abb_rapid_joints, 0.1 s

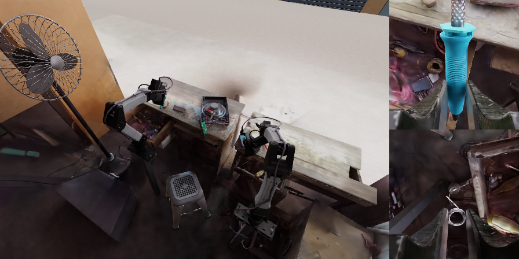R joints 20 109 84 -61 -32 -57, 307 -220 85, -12 52 -85, 96 -15 -23, 18. L joints 4 66 56 -32 -13 -5, 315 455 186, 70 27 -66, 29 -95 -8, 18. Camera -389 -285 982, 57 37 -74, 54 -84 0
T_ROB_R: MoveAbsJ [20.1,108.9,83.9,-60.9,-31.8,-56.6], vmax, fine, tool0;
T_ROB_R: g_MoveTo 17.8;
T_ROB_L: MoveAbsJ [3.8,66.1,55.9,-32.4,-12.6,-5.4], vmax, fine, tool0;
T_ROB_L: g_MoveTo 17.8;

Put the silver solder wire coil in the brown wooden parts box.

T_ROB_R: MoveAbsJ [15.6,106.1,81.3,-59.0,-29.3,-65.5], vmax, fine, tool0;
T_ROB_R: g_MoveTo 0.0;
T_ROB_L: MoveAbsJ [10.2,74.7,60.3,-38.6,-6.3,-3.5], vmax, fine, tool0;
T_ROB_L: g_MoveTo 0.0;
